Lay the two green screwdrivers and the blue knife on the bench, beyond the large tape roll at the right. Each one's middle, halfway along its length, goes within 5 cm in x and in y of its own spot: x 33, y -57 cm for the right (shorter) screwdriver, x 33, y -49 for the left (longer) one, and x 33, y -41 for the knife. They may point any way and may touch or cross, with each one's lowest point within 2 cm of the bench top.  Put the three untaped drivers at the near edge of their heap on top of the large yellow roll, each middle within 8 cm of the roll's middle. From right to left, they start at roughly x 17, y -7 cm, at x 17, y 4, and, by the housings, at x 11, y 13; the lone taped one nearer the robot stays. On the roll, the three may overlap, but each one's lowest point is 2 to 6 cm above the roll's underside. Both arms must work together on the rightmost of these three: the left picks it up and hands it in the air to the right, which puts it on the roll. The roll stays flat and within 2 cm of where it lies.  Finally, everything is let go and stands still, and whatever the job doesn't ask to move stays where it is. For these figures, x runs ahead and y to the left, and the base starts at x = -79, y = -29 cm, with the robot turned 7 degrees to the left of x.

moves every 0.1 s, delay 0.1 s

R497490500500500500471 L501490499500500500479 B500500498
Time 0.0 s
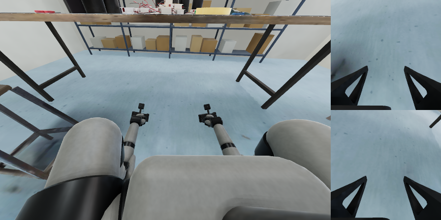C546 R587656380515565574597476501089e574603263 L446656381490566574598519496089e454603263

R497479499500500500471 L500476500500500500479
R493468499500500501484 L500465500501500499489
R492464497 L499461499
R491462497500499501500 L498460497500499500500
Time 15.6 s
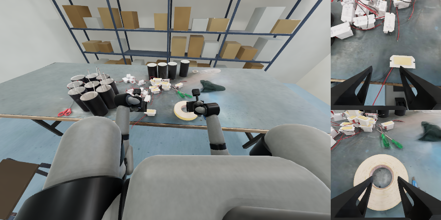C546 R547616379489562578599500514060e562608267 L457617372501581559600499499067e455603273

B518491501
B518492501
B518492501
B518492501
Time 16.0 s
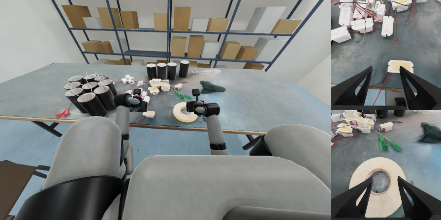C546 R548618377488562578599500515060e565610264 L459619368501581559600499500067e457605270

B518492501
B518491502
B518491502
B518491501
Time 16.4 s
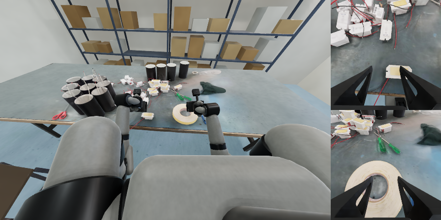C546 R544614376489562578599500514060e560606263 L455616368501581559600499499067e453601269

B518492501
B518492501
B518492501
B518491501
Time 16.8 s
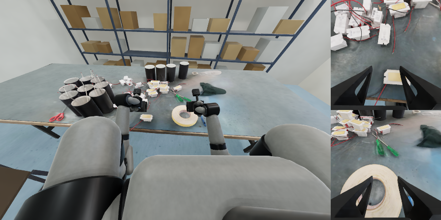C546 R548617373491562578599500511060e560609260 L458618368503581559600499496067e453604270

B518491501
B518491501
B518492501
B518492501
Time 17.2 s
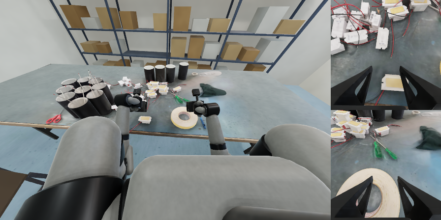C546 R544620379488562578599500515060e561612266 L455621370501581559600499499067e453607272

B518492501
B518492501
B518491502
B518491502
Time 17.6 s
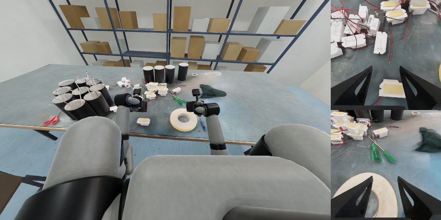C546 R545618377490562578599500513060e560610264 L456619371502581559600499498067e453604272

B518491501
B518491501
B518492501
B518492501
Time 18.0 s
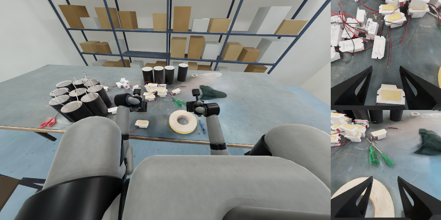C546 R548616376489562578599500515060e564607263 L458617368501581559600499499067e456602270

B518492501
B518492501
B518491501
B517491501
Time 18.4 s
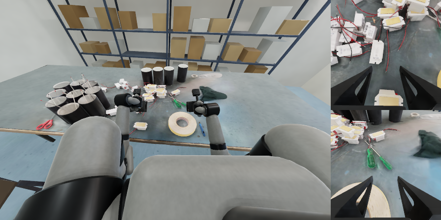C546 R543615372489562578599500513060e558606259 L454616365502581559600499498067e451601267

B517491501
B513494501
B509496501
B505498501
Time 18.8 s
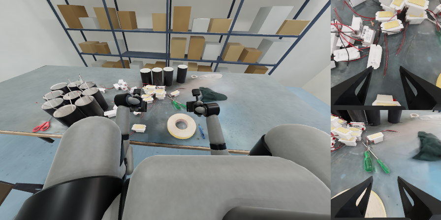C546 R548618376489562578599500515060e564610263 L459619368501581559600499499067e457604269

hold
hold
hold
R492499506498497499482 L496500500501500500500
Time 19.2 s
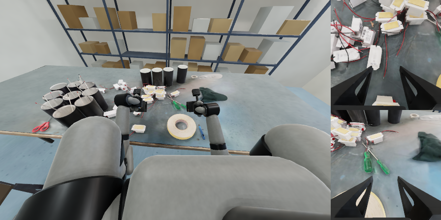C546 R548618375489562578599500515060e564609263 L458619367501581559600499499067e456604269

R484500511496495499482 L493502501503501500500
R477500515493492499491 L490505500504503501500
R473498518492489499500 L487507498505503501500
R473499519492489498500 L486506499506503500500e487500480
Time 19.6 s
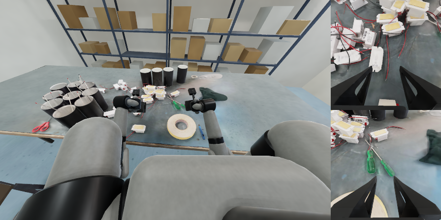C546 R542620379484568572598499522040e565606270 L456620368502578563600500497067e452604266

R474500518493489498500 L486506499507504500500e488501479
R483499510496493499500 L490504498504502501500
R486500508497495499500 L491505497503502501500
R485504508496496499500 L490502500504502500500
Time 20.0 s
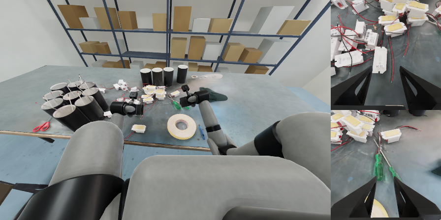C546 R535621385478574564594499534041e566600281 L453623368506573569600499492067e447604259

R483507508496495499500 L488503499504502501500
R489499506499497500500 L493502499
R492500506 L494502498501501500500
R492502506 L493501500502500500500
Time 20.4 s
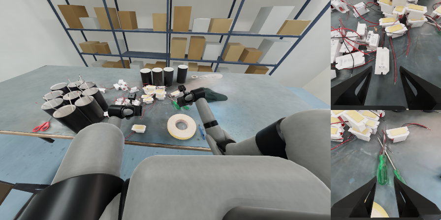C546 R530623387476577559593500538041e565597285 L451624368508569572599500490067e445604256

R491503505 L492501500
R492501505 L494502499501501500500
R493501505e500494505 L493501499
R493502504e500494505 L493502499501500501500
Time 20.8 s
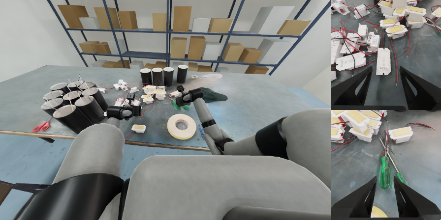C546 R527625389475577559593501538041e564597286 L449624369509567573599499489067e444604254

R493502504 L495502499502501501500
R497502503 L495501499
R498500501 L495501498
R498496501 L496499499
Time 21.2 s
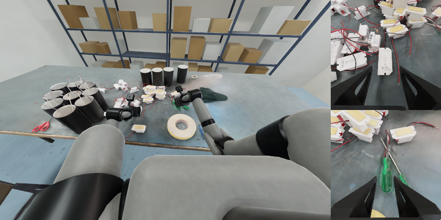C546 R526627390475577559592501538041e563596287 L448625369509566574599500488067e443603253

R498497501 L496499499
R498497501 L496498499
R498497501 L498498500
R499497501
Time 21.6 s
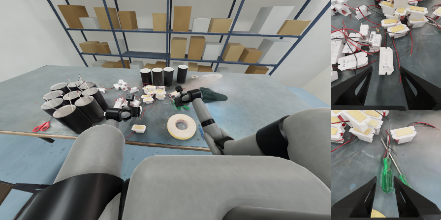C546 R525627390475577559592501538041e563596287 L448625368509566574599500488067e442603253

R500498501
R500498501
hold
hold
hold
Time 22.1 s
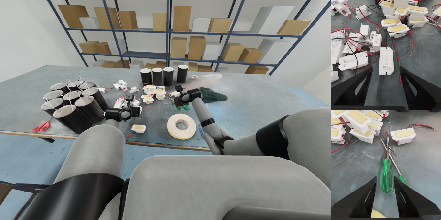C546 R525626390475576559592501538041e563596287 L447625368509566574599500488067e442603253

hold
R501502500 L500501502
R501504500 L501503504
R502506500 L502505506
R502506499 L505504506
R502506499 L505502506
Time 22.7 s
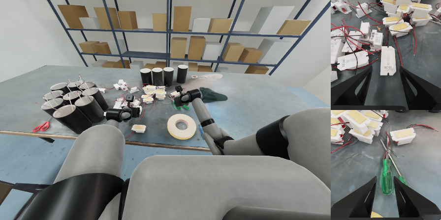C546 R525627391475576560592500538041e563596287 L446627369508567574599501489067e442603253

R501506499 L504502506
R501507499 L504505505
R501506498 L505504504
R502507498 L505503504
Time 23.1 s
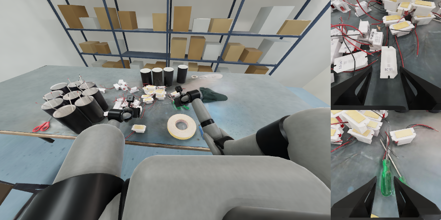C546 R525628391475576560592500538041e563596287 L446630370508567574599501489067e442603254

R502508498 L505504504
R502509498 L505505503
R502508497 L506504503
R502508497 L506505502
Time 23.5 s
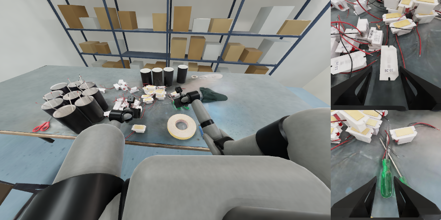C546 R525630392475576561593500538041e563596287 L446632371507567574599501489067e442603254

R503508498 L506506502
R503509498 L505506502
R502509498 L505506501
R502510497 L505503501
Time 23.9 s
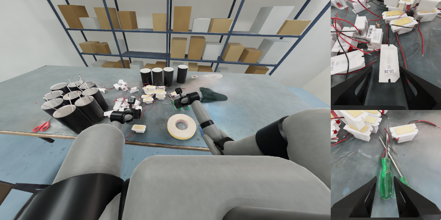C546 R526631392475576561593500538041e563596286 L446634372507566574599502489067e443603254

R501510497 L506501501
R501510497 L505500501
R502510497 L506500501
R502510498 L505500501
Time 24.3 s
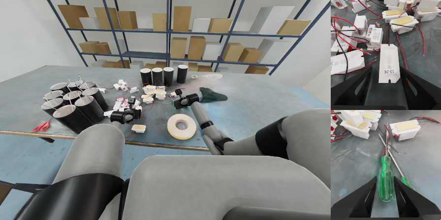C546 R526634392475576561593500538041e563597286 L446635372507566574599502489067e443603254

R502510498 L505500500
R502511497 L503499500
R501510497 L502499500
R501510497 L502499500
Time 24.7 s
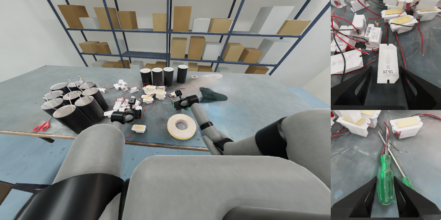C546 R526637392475575561593500538041e563597285 L447635372508567574599501488067e443603254

R502507497 L502498500
R500500500500500500500 L500500500
L500500500
hold
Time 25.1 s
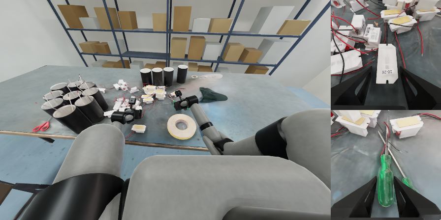C546 R526637392475575561593499538041e563597285 L448635372508566574599501488067e443603254

R501502499
R502500497499500500460 L500500499500500500460
R503498495498500500460 L500500500500500500460
R503496494497499500472 L500499500500500500460
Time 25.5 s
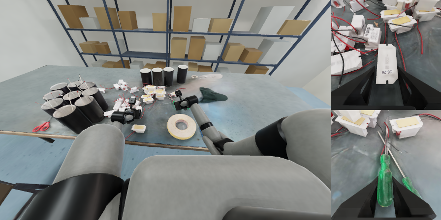C546 R526637392476575561593499538029e563597285 L448635372509566574599501488048e443603254

R502497496498499500472 L500498500500500500460
R501498498499500500472 L500499500500500500460
R501499498 L500499500500500500460
R500499498
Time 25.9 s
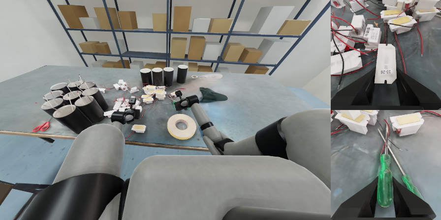C546 R526637391476576560592500538029e563597285 L448635372509566574599501488042e443603254

R500498498
R500498499
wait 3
R497491499 L500489500
R494484499 L500480500
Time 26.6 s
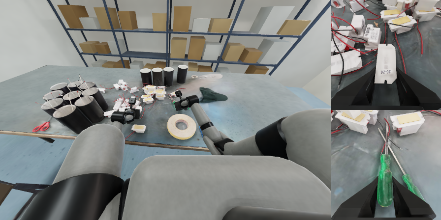C546 R526637390476577559592500538029e563597285 L448635372509566574599501488042e443603254

R494472501 L504468497500502500490
R495463502 L506457497502504500490
R505460501 L516462492502509500490
R517467498 L522474486501512501490
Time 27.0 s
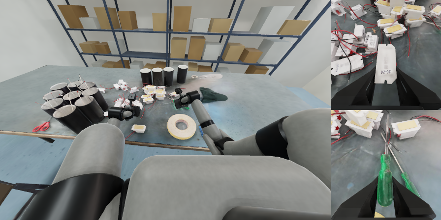C546 R525628389475578558592501539029e564596286 L451624370513566574599500483042e441602254

R523479496501500500490 L521483485500512501490
R532491493500499499490 L522491482499513500490
R533493490 L524495480499515500490
R530496493 L519497484500511500490
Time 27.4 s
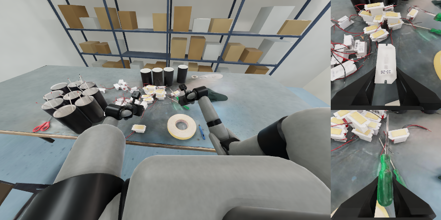C546 R533620386474577558591501540029e570596285 L462618364526566570594500465042e436599252

R529499492501499499490 L519497484500512501490e480483492
R530501488e533495486 L526496481500516500490e475478493
R527499493e526494491 L519496486500512501490
R529498496501500498490 L519498485499512500490
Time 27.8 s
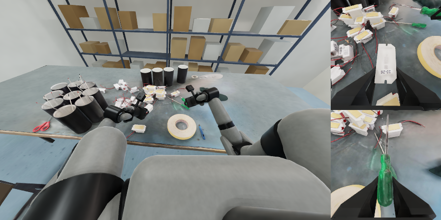C546 R544621381472577557591501542029e581595281 L470617358538566565586501449042e428593249

R528495493501498500490 L528498481499517499490
R524496496 L521498485500512500490
R523500495 L518499486500511501490
R522500493502498501490 L524498483500514500490e471458509
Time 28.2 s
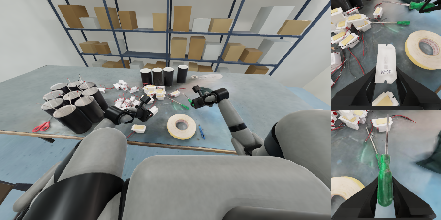C546 R554620379473578557590500543029e589593277 L479616352549566557575500434042e423587248

R529504492 L526497480499516501490
R529509493501499499490 L522494484500515502490
R520514493 L521493486501513502490
R518516495 L522493485501513501490
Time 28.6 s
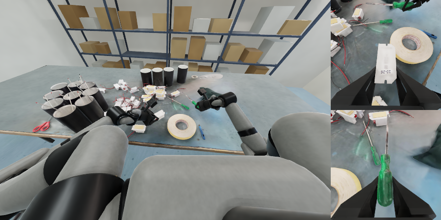C546 R563623376471577557589501545029e596593271 L489617344560567544560498420042e414572253

R513518497 L519492488501511501490
R510518499e506497493 L516491492502509501490
R509516500e505497495 L514492494502507500490
R506509500 L507494497502504500490
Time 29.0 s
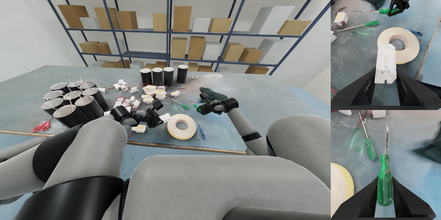C546 R567630374470576557589501546029e598593267 L497616339566567535548498413042e412563257

R502506500 L506495498501503500490
R502508501 L507496496e499488507
R502510500 L508495496501503500490e499486508
R502509500 L505493500502502501490
